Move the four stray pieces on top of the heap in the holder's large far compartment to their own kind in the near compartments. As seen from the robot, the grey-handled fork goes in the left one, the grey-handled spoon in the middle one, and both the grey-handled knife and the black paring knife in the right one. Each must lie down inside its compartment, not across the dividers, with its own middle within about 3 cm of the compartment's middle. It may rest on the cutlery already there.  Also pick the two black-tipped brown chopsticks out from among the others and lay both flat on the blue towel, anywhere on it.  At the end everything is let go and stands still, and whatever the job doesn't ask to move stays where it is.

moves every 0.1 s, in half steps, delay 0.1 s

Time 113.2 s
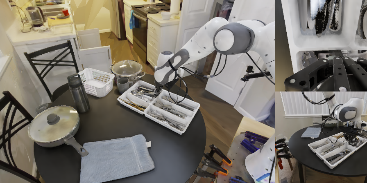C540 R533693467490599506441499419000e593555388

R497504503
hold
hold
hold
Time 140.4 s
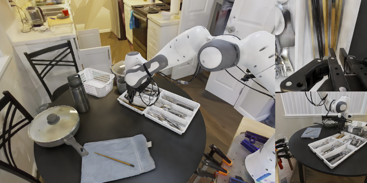C540 R487686443493600497451494413014e575565379

R502496501
R502496501
hold
hold
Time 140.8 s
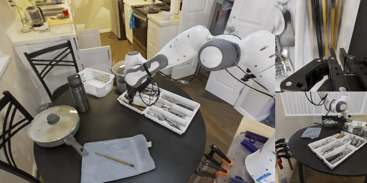C540 R488685443493600497451494413014e575565379

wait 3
R496512505
R493522508
R493532508
R496542507
R495546509
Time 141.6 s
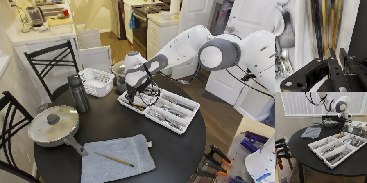C540 R488687442494600497451494413014e575565379

R493544510
R488540513
R485534516505502506500
R483534516505502506500
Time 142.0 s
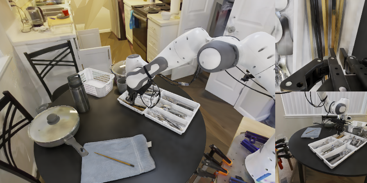C540 R490691442495600496451494413014e575567380

R483536514505500506500
R484534512
R482528511
R482524511
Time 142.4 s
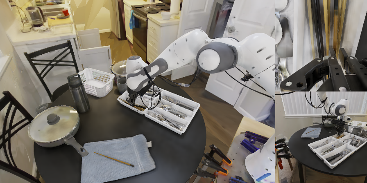C540 R490693442494600496450494413014e575568380

R480520511
R480518511
R480518511
R483518509
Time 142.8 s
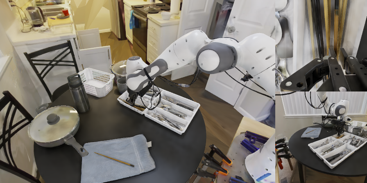C540 R489694443493600497450494413014e574569380

R485514508501500502486
R488508505502500501486
R493502502500500500489
R499500502500500500495
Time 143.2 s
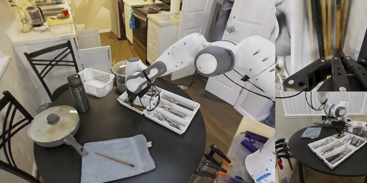C540 R487695443492600498451494413005e574571380

R506500502499500498495
R508500502499500498495
R508500500
R508500500
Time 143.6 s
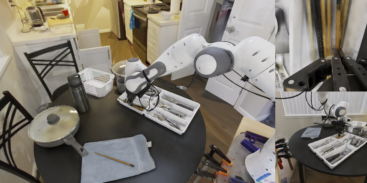C540 R486695444492600498451495413005e573572380

R509500498
R509500498
R509500498
R509500498
R508500500
R506500500
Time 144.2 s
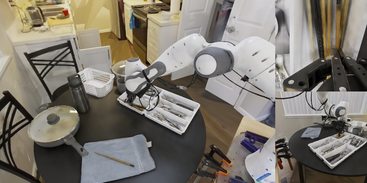C540 R487695443493600498451494413005e573572380

R504500501
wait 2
R501486498
R500472494
R500438494
R500404494
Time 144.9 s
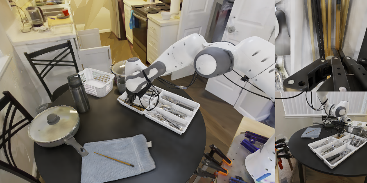C540 R487695444493600497451494413005e574570380

R499378477
R499366454499498498495
R499398420
R497432393497498495495
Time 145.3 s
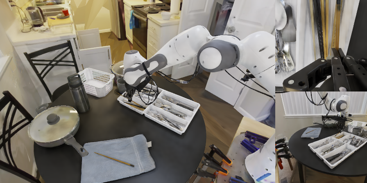C540 R485679441494600498453495412005e574562377

R497464378498498493495
R497482372498498491495
R498484376500500492495
R497482384500500494495
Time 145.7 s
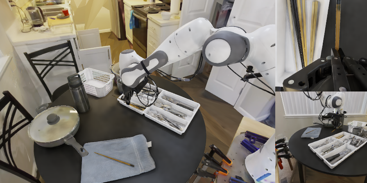C540 R483678426498600495455495411005e573556373

R501476419
R500474423503502497495
R500474418503502497495
R496476403503500497495
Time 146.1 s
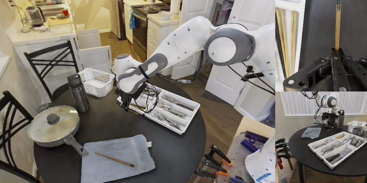C540 R482678415502600494457496410005e571552368

R491478391503500497495
R490478386503498497495
R492476387503498497495
R494476389503500497495
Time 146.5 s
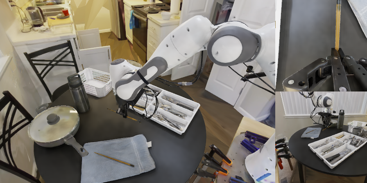C540 R480678400505600494460496409005e569549363

R495476392503500497495
R496476394504500495495
R496476394502500494495
R497476393502500494495
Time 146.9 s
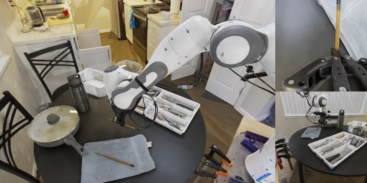C540 R478678385508599494462497408005e567547358

R497476393502500494495
R499480393502498492495
R499482393502498492495
R498486395502498492495
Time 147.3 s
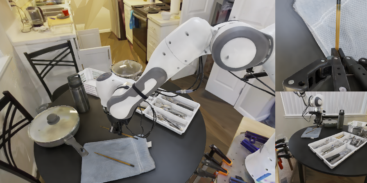C540 R476678370512599493465498407005e565547353

R499506408
R500528418
R502526446
R500542466
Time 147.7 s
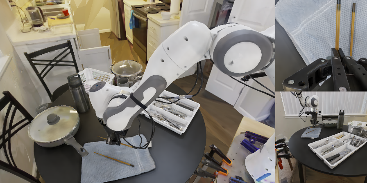C540 R476682357516598494467499406005e562548348

R495548482
R491550489503504505495
R488538492503504505495
R483532495503504505495
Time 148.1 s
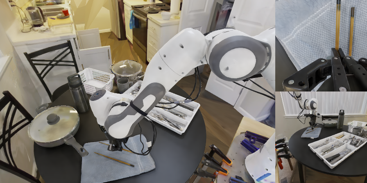C540 R478688356517598493467499406005e561551348

R480526496503504505495
R478524497505504506495
R480522498504504507495
R480520498504504507495
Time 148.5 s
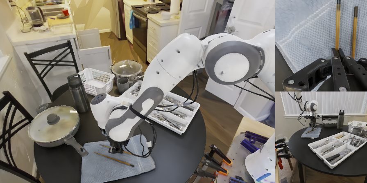C540 R478692356518598493467499406005e560554349

R480518496504504507495
R480518496505504506495
R480516496505504506495
R480512496505504506495
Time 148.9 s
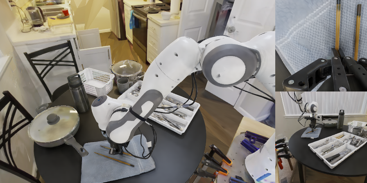C540 R478695356518598492467499406005e559556349

R480506496505504506495
R480502496504504507495
R480498496506504508495
R480498496506504508495
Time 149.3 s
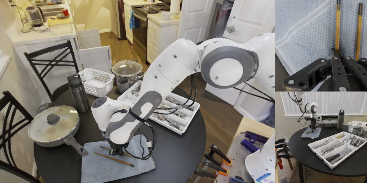C540 R477696356518598492467499406005e558557349

R483498495505504506495
R487498494505504506514
R493498496503504503512
R498498499501502502511
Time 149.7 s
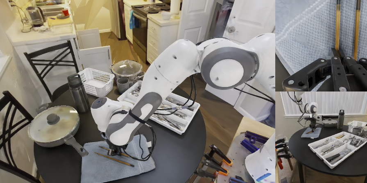C540 R475696356515599494465500406016e558557349

R502498501
R504498501
R506500500
R506500500
